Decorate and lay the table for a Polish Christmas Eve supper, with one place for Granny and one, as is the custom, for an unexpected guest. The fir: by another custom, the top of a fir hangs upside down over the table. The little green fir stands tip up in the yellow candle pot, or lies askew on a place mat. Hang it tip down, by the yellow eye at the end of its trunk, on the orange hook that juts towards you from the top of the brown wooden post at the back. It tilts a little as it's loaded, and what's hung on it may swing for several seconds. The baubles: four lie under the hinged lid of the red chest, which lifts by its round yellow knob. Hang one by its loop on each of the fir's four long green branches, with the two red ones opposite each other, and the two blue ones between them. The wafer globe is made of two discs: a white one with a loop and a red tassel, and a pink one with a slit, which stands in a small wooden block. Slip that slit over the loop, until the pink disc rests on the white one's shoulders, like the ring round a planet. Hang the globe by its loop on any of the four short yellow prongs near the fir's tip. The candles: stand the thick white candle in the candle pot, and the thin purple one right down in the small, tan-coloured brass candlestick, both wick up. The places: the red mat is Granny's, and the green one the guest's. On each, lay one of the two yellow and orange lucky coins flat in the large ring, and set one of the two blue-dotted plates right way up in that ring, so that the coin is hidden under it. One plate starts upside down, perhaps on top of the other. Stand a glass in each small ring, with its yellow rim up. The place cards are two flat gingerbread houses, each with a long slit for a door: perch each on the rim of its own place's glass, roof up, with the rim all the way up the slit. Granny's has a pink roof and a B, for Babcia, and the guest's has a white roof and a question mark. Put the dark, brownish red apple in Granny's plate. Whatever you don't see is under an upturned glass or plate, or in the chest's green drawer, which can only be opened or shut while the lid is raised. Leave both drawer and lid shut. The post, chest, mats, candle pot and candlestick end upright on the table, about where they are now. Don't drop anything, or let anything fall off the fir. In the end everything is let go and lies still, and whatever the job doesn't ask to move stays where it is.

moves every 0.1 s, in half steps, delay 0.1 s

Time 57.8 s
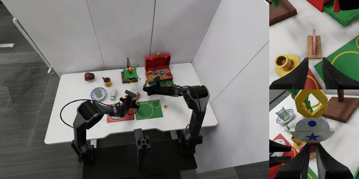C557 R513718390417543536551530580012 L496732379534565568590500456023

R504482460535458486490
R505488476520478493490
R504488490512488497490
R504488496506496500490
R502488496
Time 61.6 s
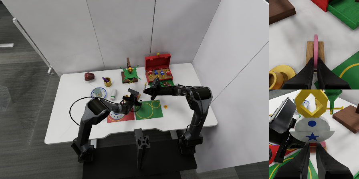C557 R514716385414543528537514592012 L500739387531565569591500459004

hold
hold
L498480500502502502496
L498460498
L484414499519516515496
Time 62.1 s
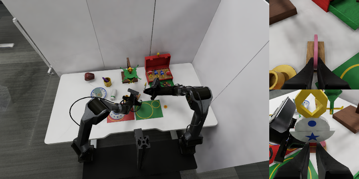C557 R514716385414543528537514592012 L499738387530565570591501459004

L472376499537530526496
L474362497552542536496
L480364497560550541496
L498372496566552543496
L510378492568554543496
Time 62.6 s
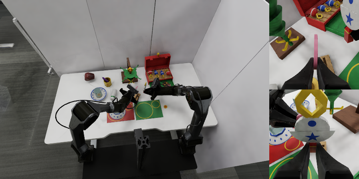C557 R514716385414543528537514592012 L495714387538548579574535443004

L523388489568552543496
L531394487568550545496
L539406488568548545496
L542412490568546545496
L552420500570544545496
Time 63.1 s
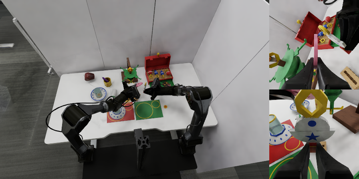C557 R514716385414543528537514592012 L501697386555527579535579449004

L556426507572542547496
L557454521568534545496
L555488532560526545496
L535514526537516530496
L516524511519508515496
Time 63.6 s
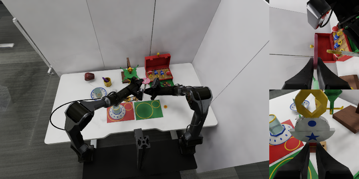C557 R514716385414543528537514592012 L512691390567513573498599483004

L504512502508504504496
hold
hold
hold
hold
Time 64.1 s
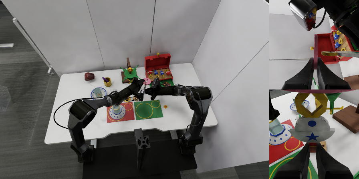C557 R514716385414543528537514592012 L513692391568512572497599486004

L496504496502506496496
L490508496502512492496
L492508496500510492496
L496508496498506496496
L498506498
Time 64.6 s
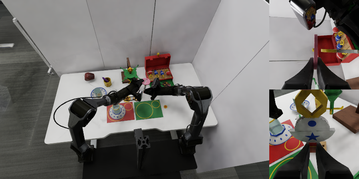C557 R514716385414543528537514592012 L511692391572508569499599489004

L500504496
L500506496
L500506496
L498504498
hold
hold
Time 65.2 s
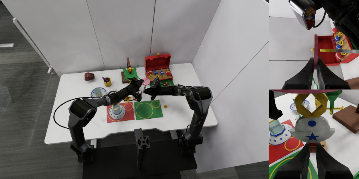C557 R514716385414543528537514592012 L511693390572509569499599488004

hold
hold
L502500498500494504496
L506498494498490508496
L506500494498492508496
L502498496498494504496
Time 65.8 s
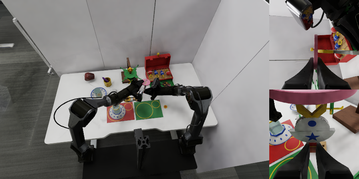C557 R514716385414543528537514592012 L512694390570512571497599486004

L498498498
L498502498
L500506496
L500508496
L502508496
